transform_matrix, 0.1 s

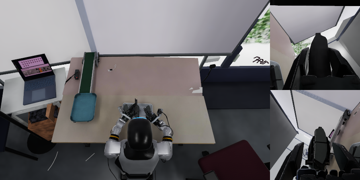R 298 -46 145, 62 68 38, 51 2 -86, 55. L 330 25 151, 75 -55 36, -47 -6 88, 37. Camera -193 7 1189, 53 1 -85, 2 -100 -1
right matrix: 0.596 0.506 0.624 0.298 -0.730 0.017 0.683 -0.046 0.335 -0.862 0.379 0.145; gripper: 0.055
left matrix: 0.464 -0.469 0.752 0.330 0.832 -0.059 -0.551 0.025 0.303 0.881 0.363 0.151; gripper: 0.037

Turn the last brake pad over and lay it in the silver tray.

right matrix: 0.602 0.505 0.619 0.296 -0.722 0.014 0.691 -0.041 0.340 -0.863 0.373 0.143; gripper: 0.056
left matrix: 0.468 -0.498 0.730 0.330 0.833 -0.028 -0.553 0.020 0.296 0.867 0.402 0.162; gripper: 0.024
